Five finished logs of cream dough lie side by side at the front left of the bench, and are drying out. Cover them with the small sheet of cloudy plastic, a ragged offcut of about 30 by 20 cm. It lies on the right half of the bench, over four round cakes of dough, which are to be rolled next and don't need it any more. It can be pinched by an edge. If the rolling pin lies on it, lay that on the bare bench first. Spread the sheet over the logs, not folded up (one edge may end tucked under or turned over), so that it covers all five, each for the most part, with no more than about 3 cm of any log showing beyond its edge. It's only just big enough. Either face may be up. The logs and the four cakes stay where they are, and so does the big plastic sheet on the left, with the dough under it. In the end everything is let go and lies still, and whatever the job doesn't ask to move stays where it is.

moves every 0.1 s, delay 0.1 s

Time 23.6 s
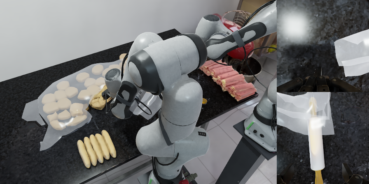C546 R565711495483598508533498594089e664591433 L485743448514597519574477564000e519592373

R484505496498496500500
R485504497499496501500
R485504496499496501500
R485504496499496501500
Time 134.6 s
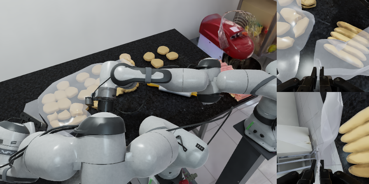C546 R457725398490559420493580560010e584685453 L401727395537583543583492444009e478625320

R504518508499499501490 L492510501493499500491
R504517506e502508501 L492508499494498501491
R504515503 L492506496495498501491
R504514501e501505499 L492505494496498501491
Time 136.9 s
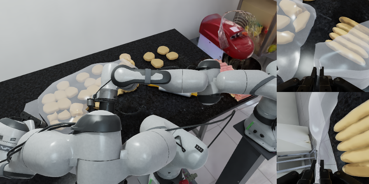C546 R458730400491559420492580560010e584687454 L399729396536585538583489446009e475626323

hold
hold
hold
hold
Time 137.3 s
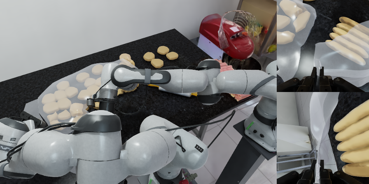C546 R458730400491559420492580560010e584687453 L399729396536585538583489446009e475626323

hold
hold
hold
hold
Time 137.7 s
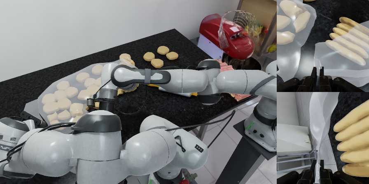C546 R458730400491559420492580560010e584687453 L399729396536585538583489446009e475626323

hold
hold
hold
hold
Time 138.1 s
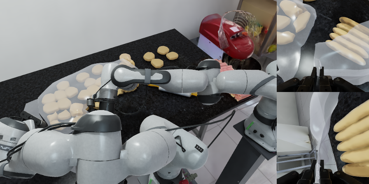C546 R458730400491559420492580560010e584687453 L399729396536585538583489446009e475626323

hold
hold
hold
hold
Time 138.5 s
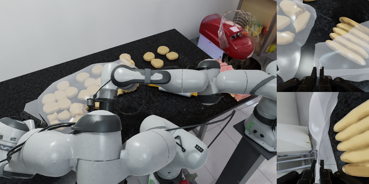C546 R458730400491559420492580560010e584687453 L399729396536585538583489446009e475626323

hold
hold
hold
hold
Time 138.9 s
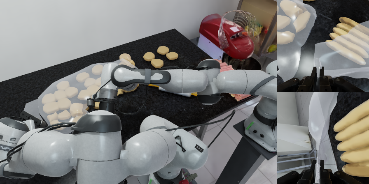C546 R458730400491559420492580560010e584687453 L399729396536585538583489446009e475626322

hold
hold
hold
hold
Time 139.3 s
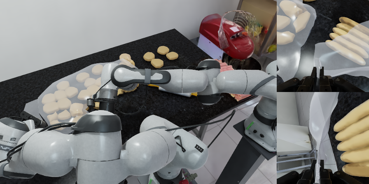C546 R458730400491559420492580560010e584687453 L399729396536585538583489445009e475626322

hold
hold
hold
hold
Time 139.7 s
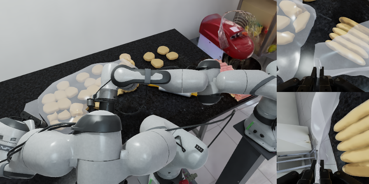C546 R458730400491559420492580560010e584687453 L399729396536585538583489445009e475626322

hold
R500506508497501501490 L500506508497500499491
R501512517495502501490 L501513516494500498491
R502518525493502501490 L501519524492501497491
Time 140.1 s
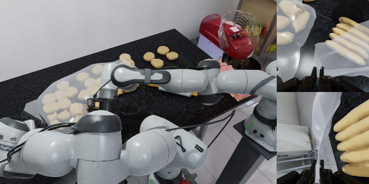C546 R458730401491559420492580559010e584687454 L399729396537585537583488445009e475626323

R503522529491503501490 L501523529490500497491
R504522527490503501490 L499523529489500497491
R503518521490503501490 L497520525490499497491
R503514516491503502490 L494516519491499497491
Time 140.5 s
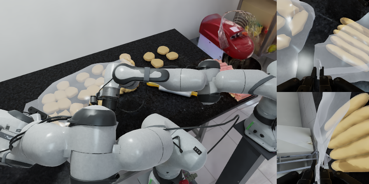C546 R459736410489554417493583555010e586690457 L402735405540587530581482444009e471627328

R501508508493502502490e506514507 L493511510494498498491
R501506505494502501490 L493509506495498498491
R501504504495502501490 L494508504495498498491
R502506506496501501490 L495508504495498498491
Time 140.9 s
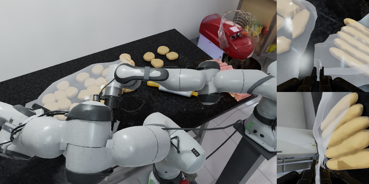C546 R460739414487550414494586551010e587693459 L402738409541588525581479445009e467629333

R502506507496501501490 L496508506495498498491
R502507508496501501490 L496507507494499498491
R502507508496502501490e506512507 L496507507494499498491
R502507508496502501490e506512506 L496506506495499498491
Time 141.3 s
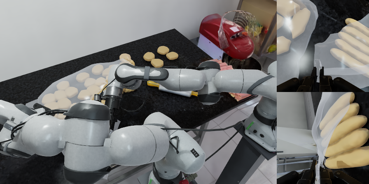C546 R460740416487548413494587549010e587694460 L403740411541588523581477445009e466629335

R501505505496502501490 L496505504496499498491
R501504503497501501490 L495503501496498498491
R501503502 L495502498496498498491
R501503501 L495501497497498498491
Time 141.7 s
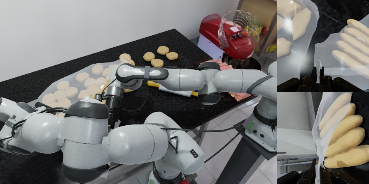C546 R461741417486545412494588547010e588695460 L403741413542588522580476446009e465630336

R501503501 L495501498497499498491
R501503502 L496501498497499498491
R501503502 L496501499497499498491
R501502502 L497501500
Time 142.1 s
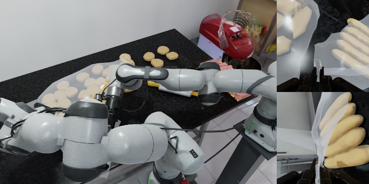C546 R461741417486545412494589546010e588696460 L402742412542588521581474447009e464631337

hold
hold
hold
hold
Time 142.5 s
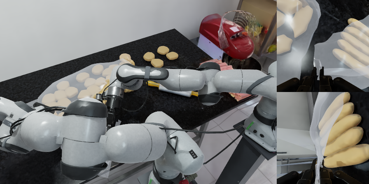C546 R461742418486544412494589546010e588697461 L401742413543588520581472448009e463631338

hold
hold
hold
R498501500
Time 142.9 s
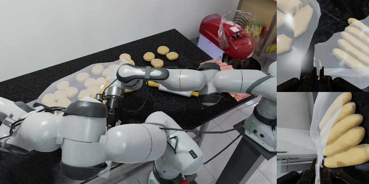C546 R461741417486544411493589546010e589697461 L401742413543588520581472448009e463631338

R498501500
hold
hold
hold
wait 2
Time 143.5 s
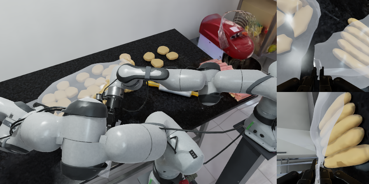C546 R461742417485544412493589546010e589697461 L401742413543588520581472448009e463631338

hold
hold
hold
hold
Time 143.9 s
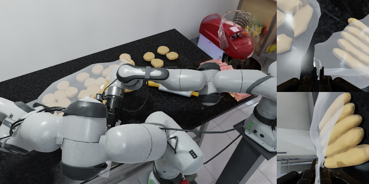C546 R461742417485544412493589546010e589697461 L401742412543588520581472448009e463631338

hold
hold
hold
hold
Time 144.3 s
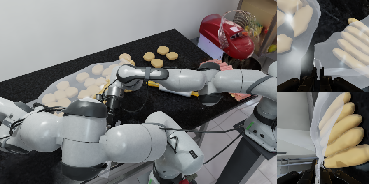C546 R461742417485544412494589546010e589697461 L401742412543588520581472448009e463631338

hold
hold
hold
hold
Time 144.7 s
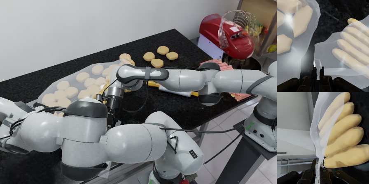C546 R461742417485545412494589546010e589697461 L401742413543588520581472448009e463631338

hold
R500503508499501501490 L500504507497500501491
R500507514498502501490 L501508513494500501491
R500510519496503501490 L501511519492499501491
R501509521496503502490 L501513521491499501491
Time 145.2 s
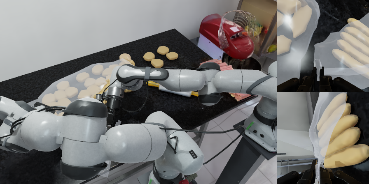C546 R461743419484545412495589546010e589697461 L402742414543588518580471448009e463631339

R501507519495503503490e505508507 L499513519491498501491
R501503512496501504490 L497510513494498500491
R501504509496501504490 L497509511495497500491
R502505507496500504490 L498509510495497499491
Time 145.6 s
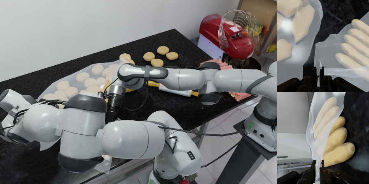C546 R461745424482543411498590544010e589697462 L403745418542590512580469449009e461632344

R502506507496500504490 L499509511495497499491
R502506509496501504490e505510504 L500510513495497499491
R502505510496501504490e505510505 L501510514495497499491
R502504510497501504490 L502509513495497498491
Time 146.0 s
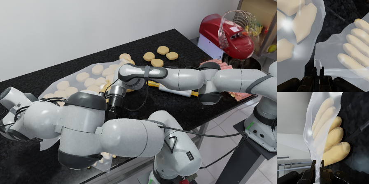C546 R461747426481541411498591542010e589698462 L402746420541591509581468450009e460632347

R502504508498500504490 L502508511497497498491
R502504505499500504490 L502507509498498498491
R502503503499499504490 L501506506498498498491
R502502502499499503490 L501506505498498498491
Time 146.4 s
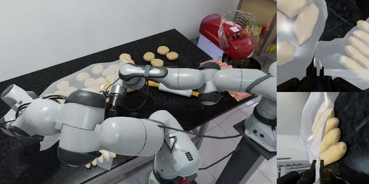C546 R461747427479539410498591540010e590698463 L402747422540591507581468451009e460632349

R502502502499499503490 L501506504498498498491
R502502502e504507503 L501505504499498498491
R502501501e504507503 L501503503
Re503507503 L501501503
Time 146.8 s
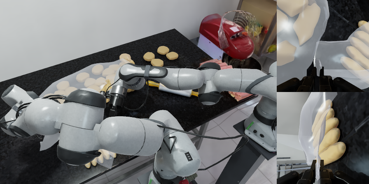C546 R461748428479538410496591540010e590698463 L402748422541591506581467453009e459633350

L501499502
R500498499 L501498501
R500498499 L501498501
Re503505503 L498497501
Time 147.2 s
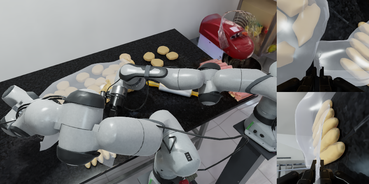C546 R461748428479537410495592539010e590699463 L403749423543590506581465453009e458634350

Re503505503 L497497500
Re503505503 L497497499
Re503505503 L498497499
Re503505503 L498497499
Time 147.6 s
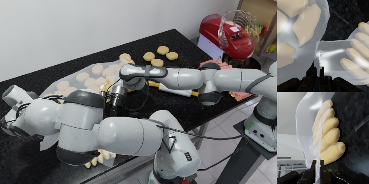C546 R461748428479537410495592539010e590699463 L403749423542590506581465454009e458634350

Re503505503 L499498499
Re503505503
Re503505503
Re503505503
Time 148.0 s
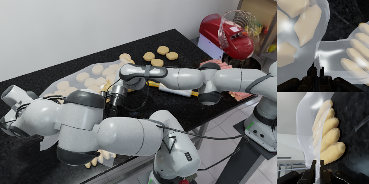C546 R461748428479538410495592540010e590699463 L403748423542590507582465454009e458634350

Re503505502
Re503505502
Re503506502
Re503506502
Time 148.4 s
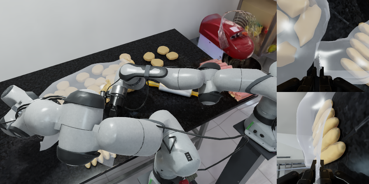C546 R461748428479538410494591540010e590698463 L403748423542590507581465454009e458634350

Re503506502
Re503506502 L500500499501500500491
Re503506502 L499500499503501499491
Re503506502 L498500499504501499491
Re503506502 L497500499505500499491
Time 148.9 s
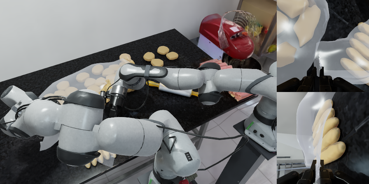C546 R461748428479538410494591540010e590698463 L403748423543590508581466452009e458634349

Re503506502 L497501500506500499491
Re503506502 L497502501507500499491
Re503506502 L498503502505500499491
Re503506503 L500504503504500499491
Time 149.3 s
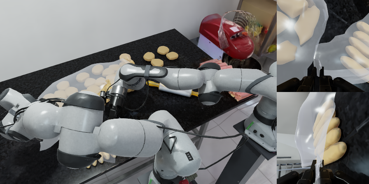C546 R461748427479537410495592539010e590699463 L401747421543590511581468450009e459634348

Re503505503 L501505505
Re503505503 L501505506
Re503506503 L501505506
Re503506503 L500505505
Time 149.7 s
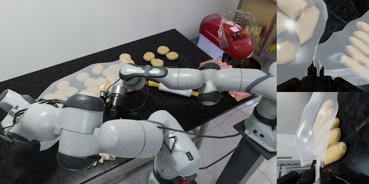C546 R461748428479537410495592539010e590698462 L401747421543589513580468449009e459635347

Re503506503 L500504502
Re504507503 L499502501
Re504507503
Re504507503
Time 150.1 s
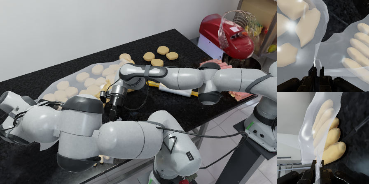C546 R461748428479538410495592540010e590698462 L402748422544589515580469449009e458636346

Re504507503
Re504507503 L498499499
Re504507503 L498500498
Re504507503 L498500498
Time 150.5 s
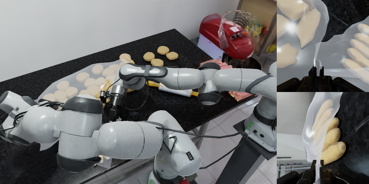C546 R461748428479538410495592540010e590698462 L402748423544589515580469449009e458636346

Re504507503 L498500498
Re504507503 L499500498
Re504507503
Re504507503
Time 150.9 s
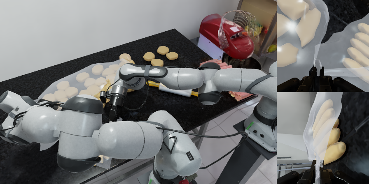C546 R461748428479538410495592540010e590698462 L401748422544589515580469449009e458636346

Re504507503
Re504507503
Re504507503
Re504507503
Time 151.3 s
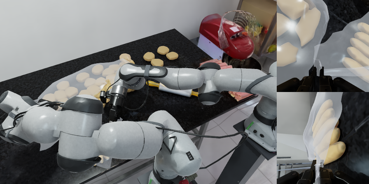C546 R461748428479538410495592540010e590698463 L401748422544589514580469449009e458636346

Re504507503
Re504507503
Re504507503
Re504507503
Re504507503
Re504507503
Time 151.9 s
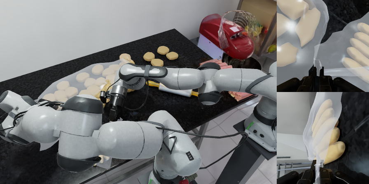C546 R461748428479538410495591540010e590698463 L401748422544589514580468449009e458636346

Re504507503
Re504507503
Re504507503
Re504507503
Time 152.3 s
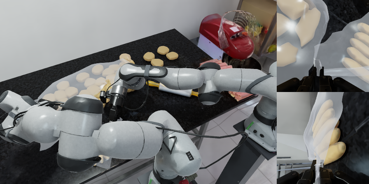C546 R461748428479538410495592540010e590698463 L401748422544589514580468449009e458636346

R501500501500500500514e504508504
R501500502500500500508e505508505
R502499505500500500525e505508506
R503497507500500500516e506509507
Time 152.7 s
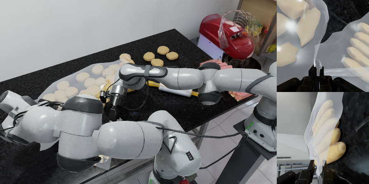C546 R461748428479538410495592540020e590698463 L401748422544589514580468449009e458636346

R505492517500500500520e508509513
R508486528500500500510
R511479537500500500511e511505522
R513475541500499500505
